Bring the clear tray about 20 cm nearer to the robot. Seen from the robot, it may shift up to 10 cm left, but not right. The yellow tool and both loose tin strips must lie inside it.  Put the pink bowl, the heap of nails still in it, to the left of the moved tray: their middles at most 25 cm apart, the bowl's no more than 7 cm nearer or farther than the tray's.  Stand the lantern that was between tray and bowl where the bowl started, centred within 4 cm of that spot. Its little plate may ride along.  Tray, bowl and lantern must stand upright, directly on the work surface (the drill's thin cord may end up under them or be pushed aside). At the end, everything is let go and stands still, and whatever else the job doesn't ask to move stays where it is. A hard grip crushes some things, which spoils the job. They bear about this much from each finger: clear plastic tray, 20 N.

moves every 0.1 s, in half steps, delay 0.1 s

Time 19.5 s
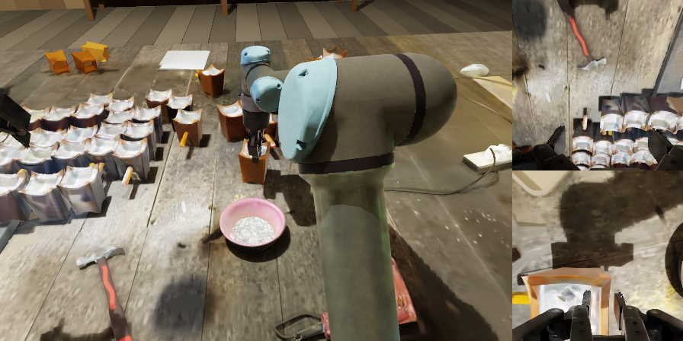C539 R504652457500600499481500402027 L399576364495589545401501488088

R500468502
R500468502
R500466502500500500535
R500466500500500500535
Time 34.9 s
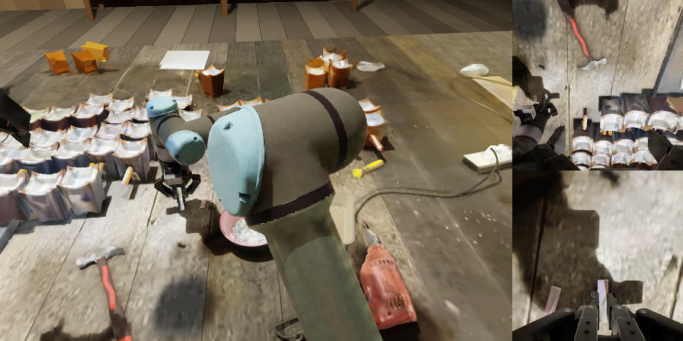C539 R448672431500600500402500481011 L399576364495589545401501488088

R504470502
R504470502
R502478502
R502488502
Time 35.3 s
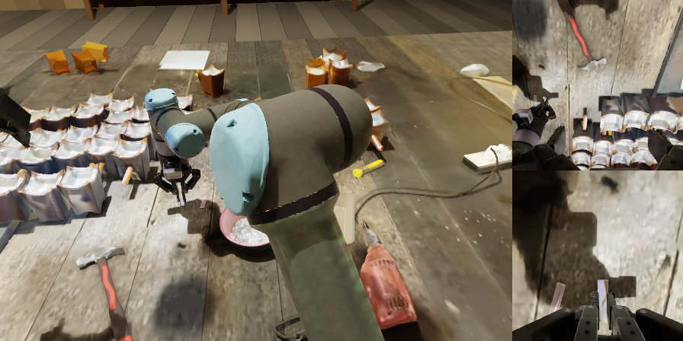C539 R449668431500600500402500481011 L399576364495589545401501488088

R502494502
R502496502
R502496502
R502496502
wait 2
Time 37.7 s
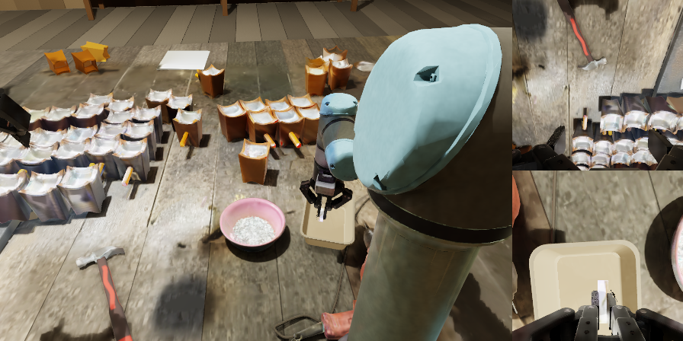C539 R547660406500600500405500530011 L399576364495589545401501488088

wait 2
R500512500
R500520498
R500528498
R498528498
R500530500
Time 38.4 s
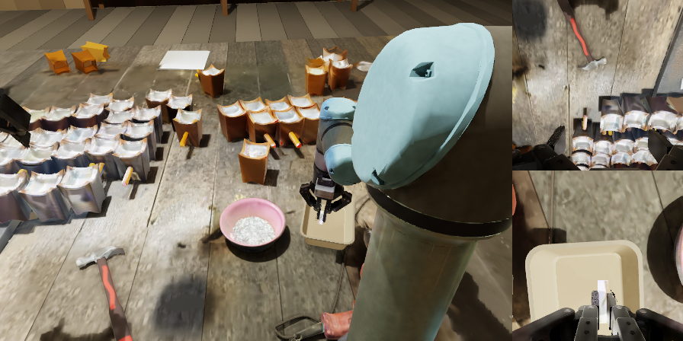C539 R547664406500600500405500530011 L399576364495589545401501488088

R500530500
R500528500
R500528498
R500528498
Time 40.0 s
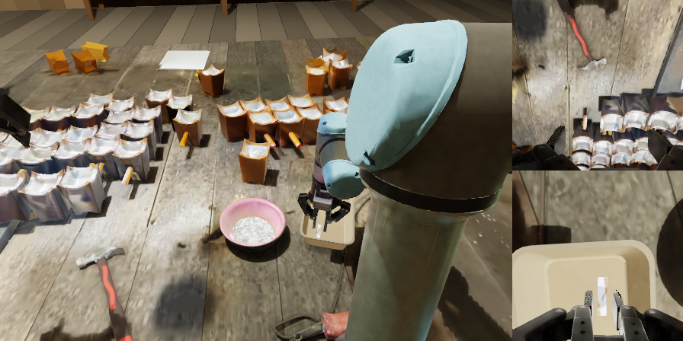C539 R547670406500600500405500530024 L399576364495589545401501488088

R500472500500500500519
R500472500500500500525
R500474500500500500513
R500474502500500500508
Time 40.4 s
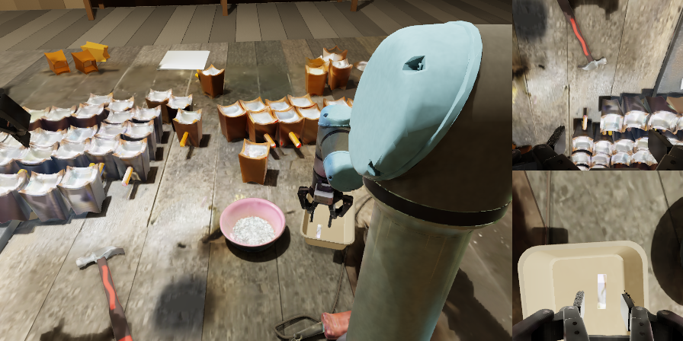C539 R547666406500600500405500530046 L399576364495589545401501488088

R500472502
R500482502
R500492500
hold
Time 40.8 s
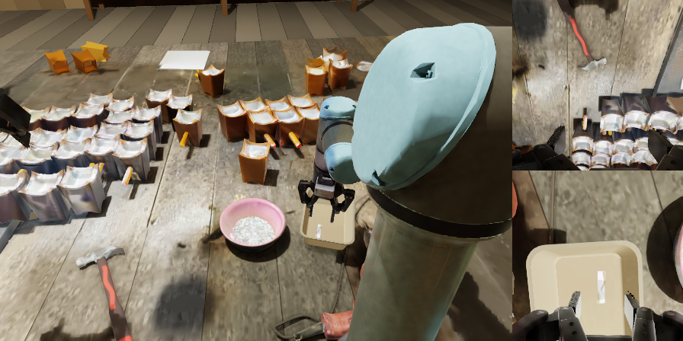C539 R547662406500600500405500530051 L399576364495589545401501488088

hold
R491498509
R470494531500496500500
R435492561500494500500
R398492585500490500500
R360494598500488500500
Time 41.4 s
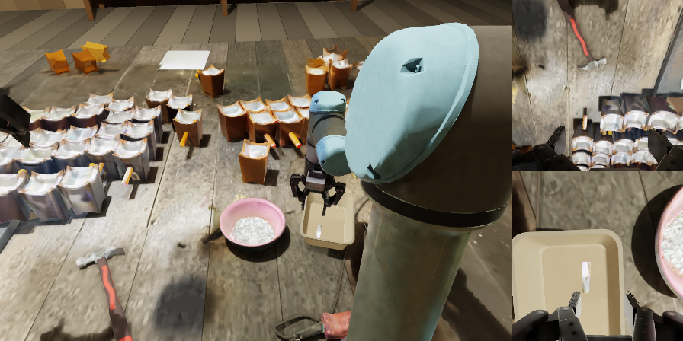C539 R539661413500600500404500528051 L399576364495589545401501488088

R329498603500486500500
R302506594500486500500
R286514578500484500500
R280522555500484500500
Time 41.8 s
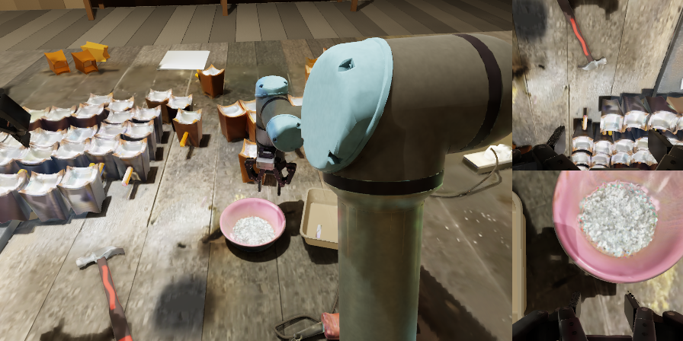C539 R503661433500600500402500518051 L399576364495589545401501488088

R291526534498486500500
R315528515498490500500
R355524501500492500500
R408518495
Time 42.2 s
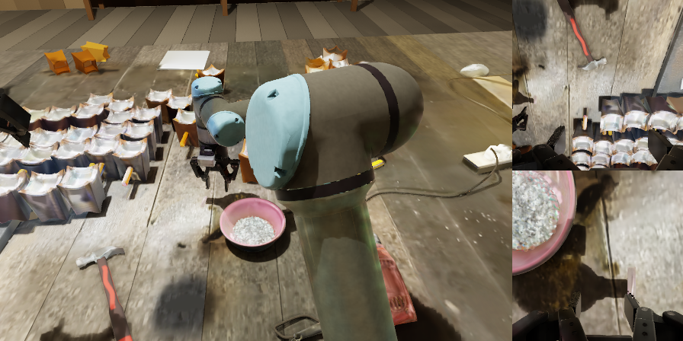C539 R472665437500600500401500511051 L399576364495589545401501488088

R460510497
R490504499
hold
hold
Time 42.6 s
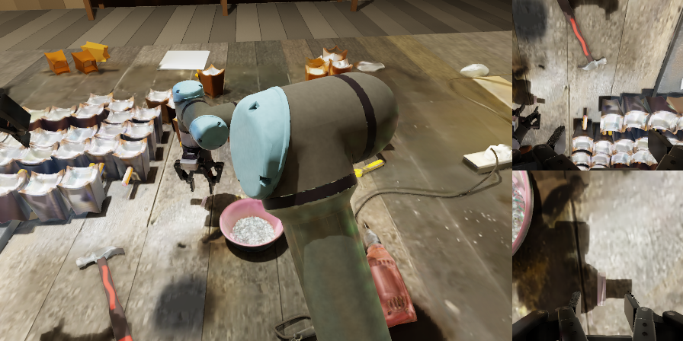C539 R463666437500600500400500510051 L399576364495589545401501488088

hold
R500512500
R500522500498498500500
R500528500
R500528500
R500528502
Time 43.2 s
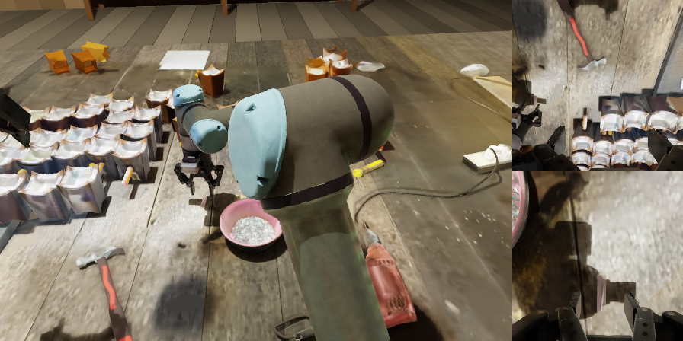C539 R463670437500600500400500509051 L399576364495589545401501488088

R502530500
R502528500
R502528500
R502522500
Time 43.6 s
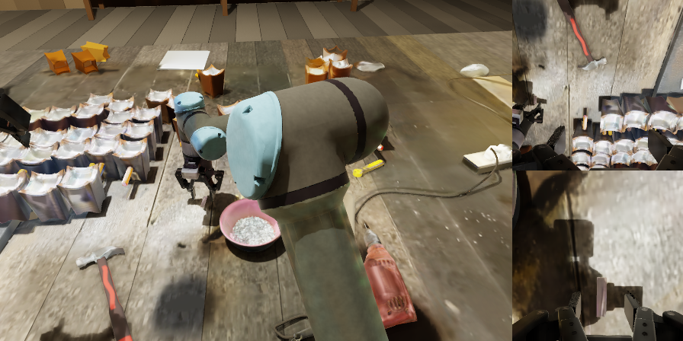C539 R463674437500600500400500509051 L399576364495589545401501488088

R502518500
R502510500
R502506500
R502502500500500500460
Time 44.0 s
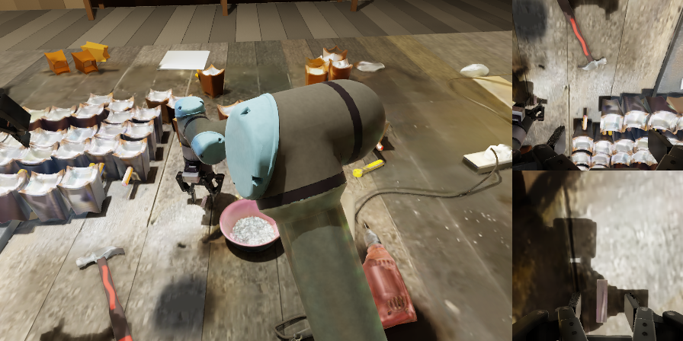C539 R463677437500600500400500509051 L399576364495589545401501488088

R502502500500500500460
R500502500500500500460
R500500500500500500467
R502494498500500500482
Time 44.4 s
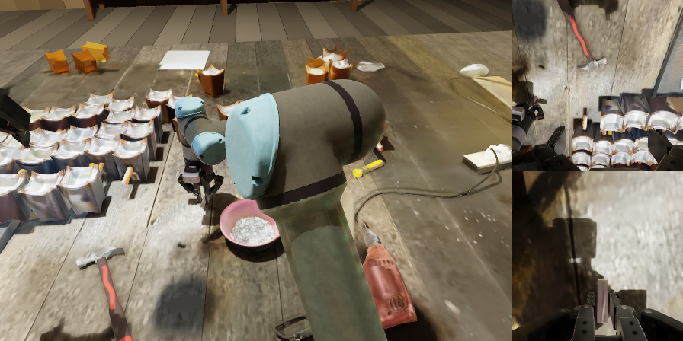C539 R463677437500600499400500509014 L399576364495589545401501488088

R502492500502500500490
R502492500502500500490
R502492500500500500490
R500496500
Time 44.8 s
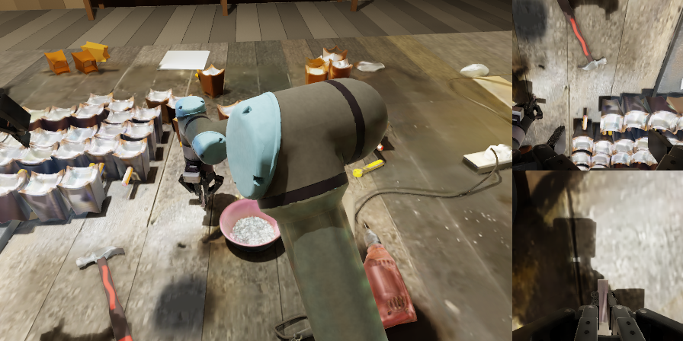C539 R464677436500600500400500509011 L399576364495589545401501488088

R500496502
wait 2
R500488500
R500478500
R500470500
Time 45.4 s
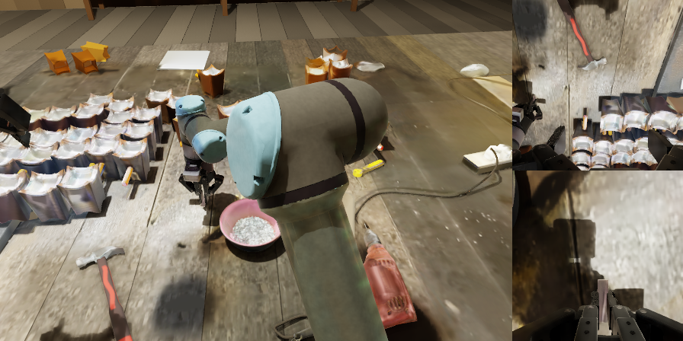C539 R464675436500600499400500509011 L399576364495589545401501488088

R498470502
R500470502
R500470502
R500468500
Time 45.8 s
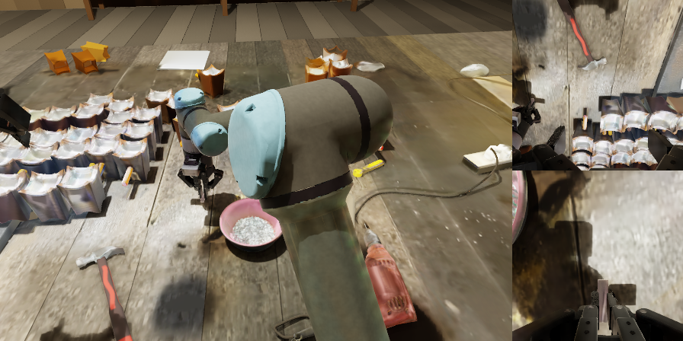C539 R464671437500600499400500509011 L399576364495589545401501488088

R498470500
R498478500
R498490502
R500496500
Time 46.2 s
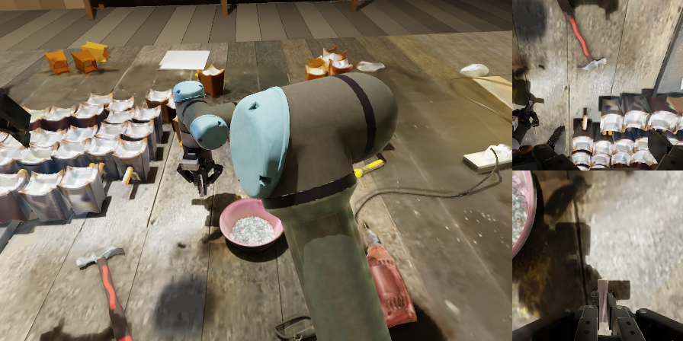C539 R464667437500600499400500509011 L399576364495589545401501488088

hold
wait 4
R522496505500502500490
R581488513500510500490
R663480519500522500490
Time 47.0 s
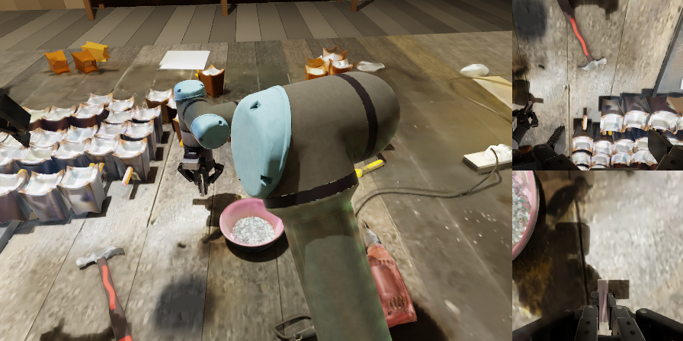C539 R466666437500600499400500510011 L399576364495589545401501488088

R735474509500532500490
R773472487500538500490
R785478457500542500490
R766486430500542500490
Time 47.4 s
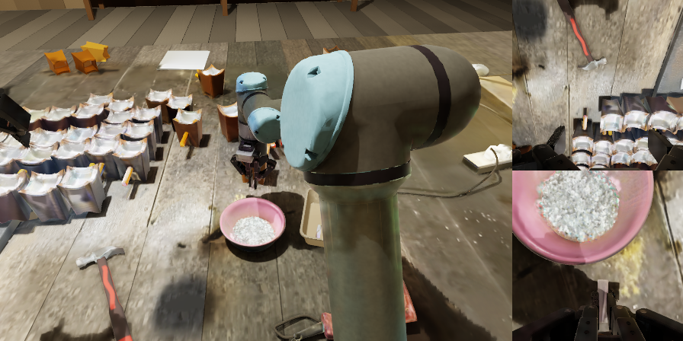C539 R515661436500600499405500533011 L399576364495589545401501488088

R727494414500538500490
R671498417500530500490
R605502442500520500490
R545502473500508500490
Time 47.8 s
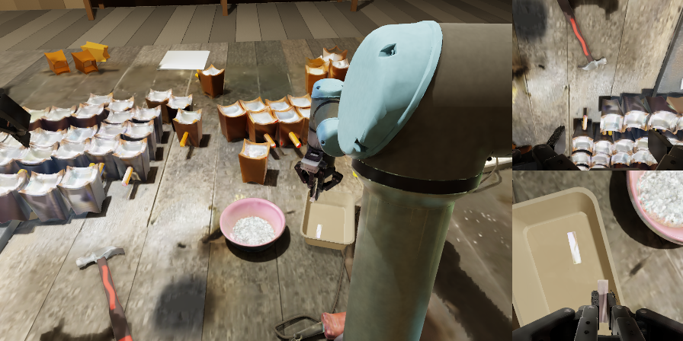C539 R549660422500600499414500551011 L399576364495589545401501488088

R511500493
hold
hold
hold
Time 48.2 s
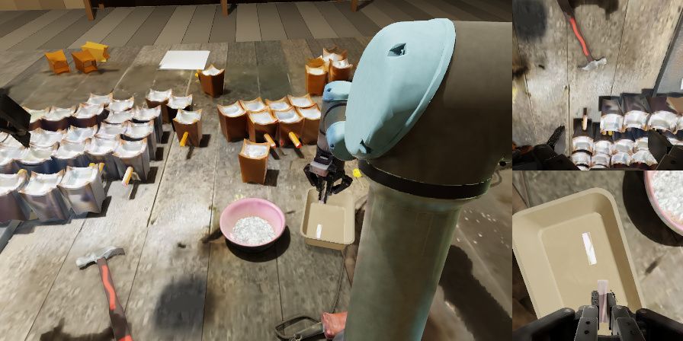C539 R550660421500600500414500552011 L399576364495589545401501488088

hold
R500512500
R500522500
R500528500
R498528498
R500528500
R500530500
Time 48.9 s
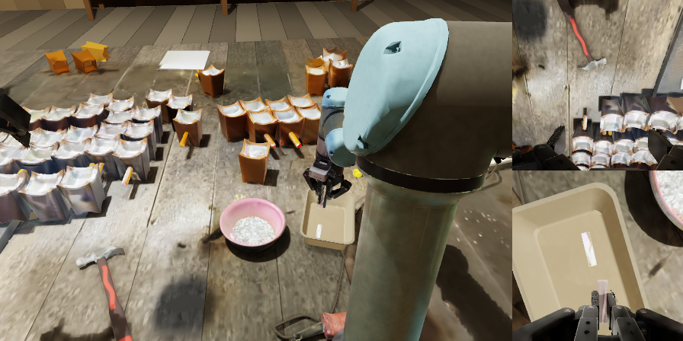C539 R550665421500600500414500552011 L399576364495589545401501488088

R500530500
R500530500
R500528500
R500528500
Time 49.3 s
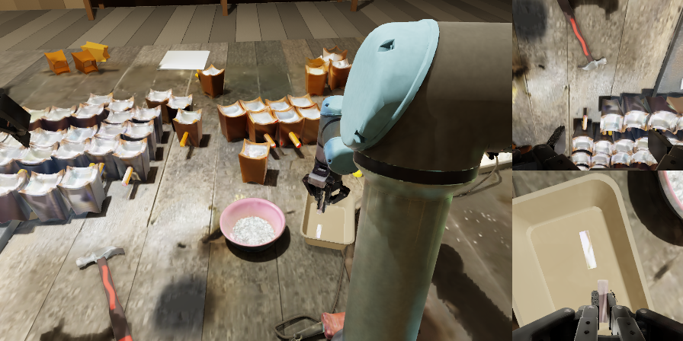C539 R550670421500600500414500552011 L399576364495589545401501488088

R500526500
R500526500
R500514500500500500514
R500506498500500500513
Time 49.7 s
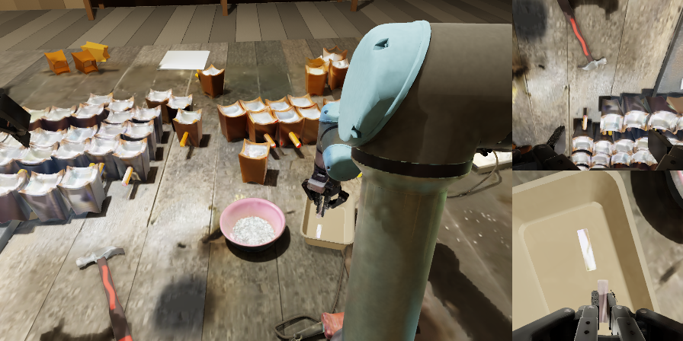C539 R550674421500600500414500552011 L399576364495589545401501488088

R500500500500500500513
R500498500
R500488502
R500480500
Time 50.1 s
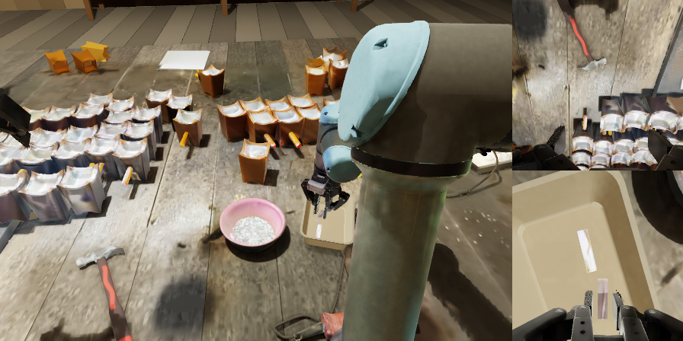C539 R550674421500600499414500552024 L399576364495589545401501488088

R500474502
R500474500
R500472502500500500513
R500472502500500500513
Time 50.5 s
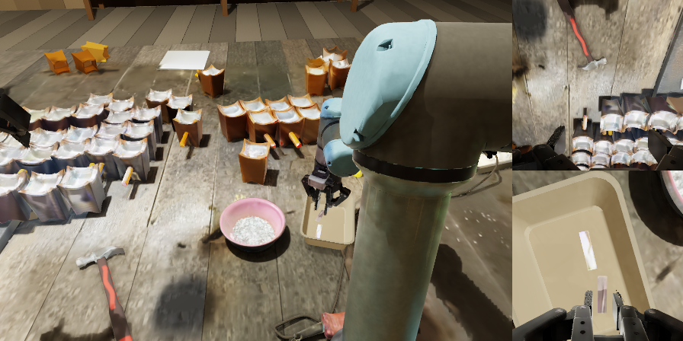C539 R550670421500600499414500552024 L399576364495589545401501488088

R500472502500500500518
R500472502502500500506
R500472500502500500505
R500474502
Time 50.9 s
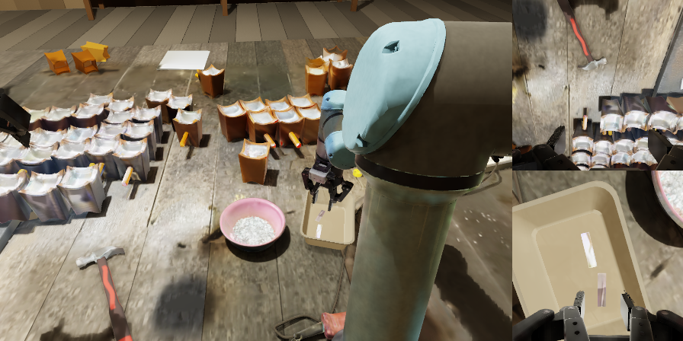C539 R550664421500600500414500552042 L399576364495589545401501488088

R500484502
R500492502
hold
hold
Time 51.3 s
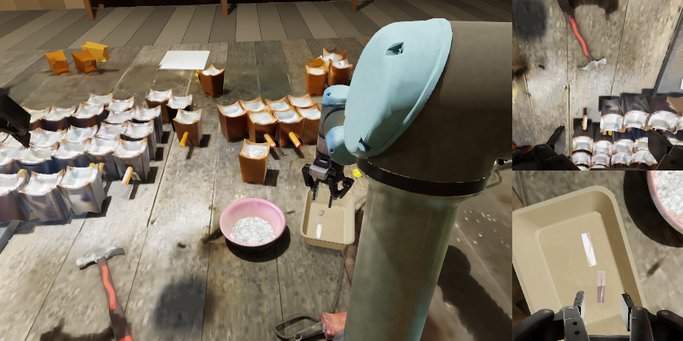C539 R550662421500600500414500552042 L399576364495589545401501488088

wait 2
R507498511500502500500
R523494541500508500500
R549490584500516500500
R577490620498524500500
R600490645498530500500
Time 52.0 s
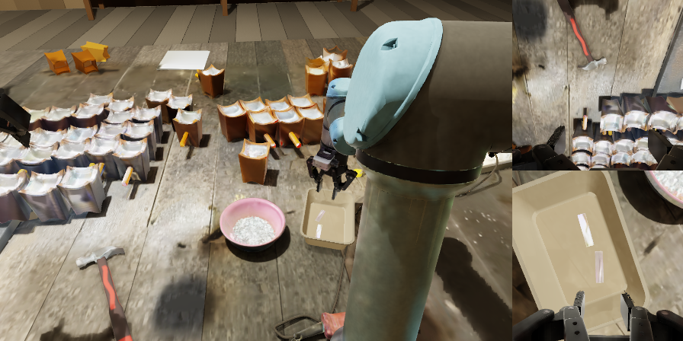C539 R555661430500600500418499557042 L399576364495589545401501488088

R621492653500534500500
R635496653500536500500
R643502639500536500500
R639508623498532500500
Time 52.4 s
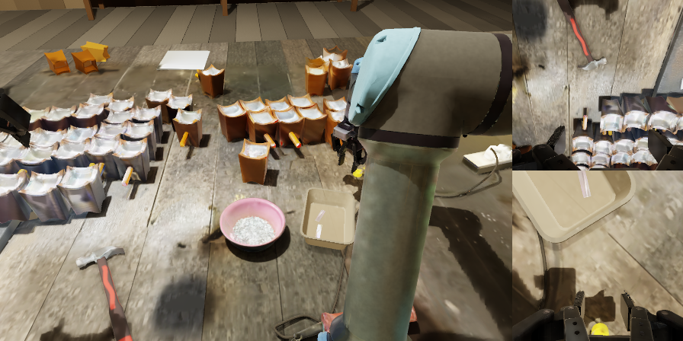C539 R577659458500600500432500573042 L399576364495589545401501488088

R626510597500528500500
R600510572500522500500
R566508542500516500500
R530506518498506500500
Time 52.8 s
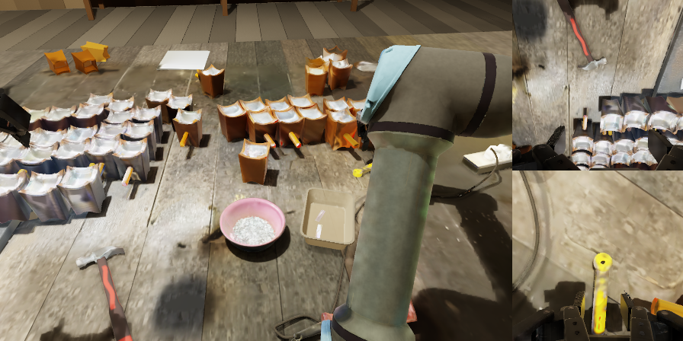C539 R598660475500600500445499583042 L399576364495589545401501488088

R508504503
R502504498
R500504500
R500504500
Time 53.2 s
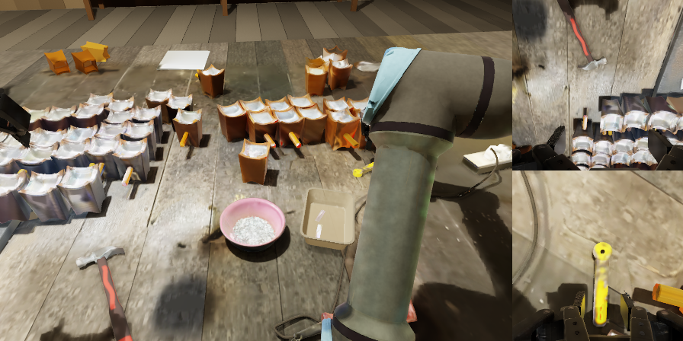C539 R601660476500600500446500584042 L399576364495589545401501488088

R500504500
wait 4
R500510498500506500500
R498520496500510500500
R498528496500512500500
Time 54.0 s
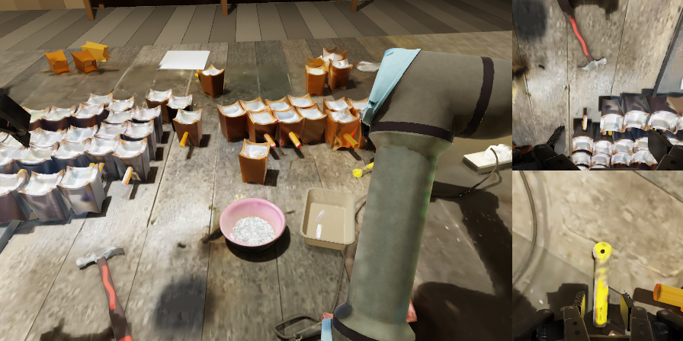C539 R601661476500600500448500585042 L399576364495589545401501488088

R498528496500510500500
R498528498500506500500
R498528498
R500528498
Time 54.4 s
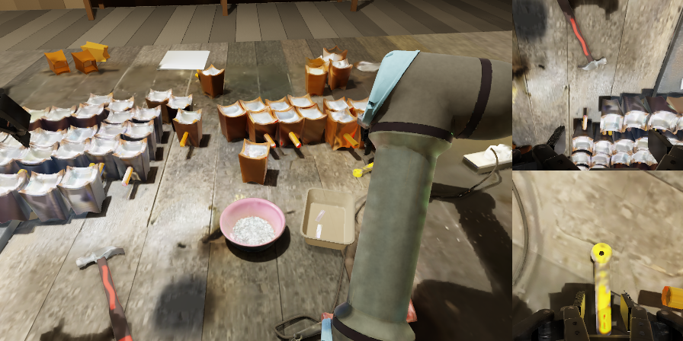C539 R601666476500600500453500588042 L399576364495589545401501488088

R500528498
R500528498
R500528500
R500528498
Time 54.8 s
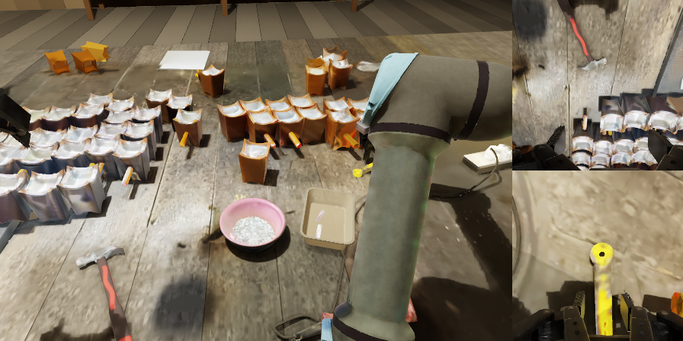C539 R601671476500600500453500588042 L399576364495589545401501488087

R498528498
R498524498
R500522500
R500514500500500500460
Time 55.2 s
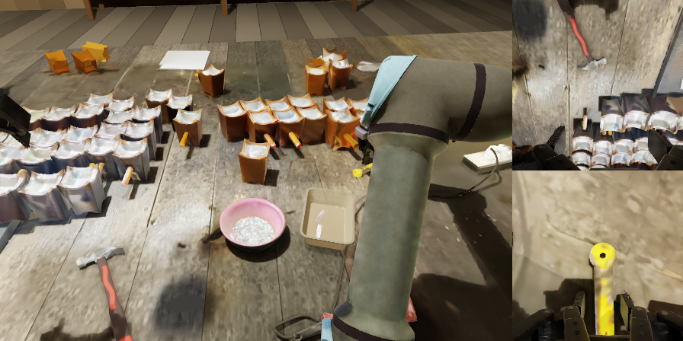C539 R601675476500600500453500588042 L399576364495589545401501488087

R500506498500500500460
R498500498500500500460
R500498498500500500475
R500496498500500500475
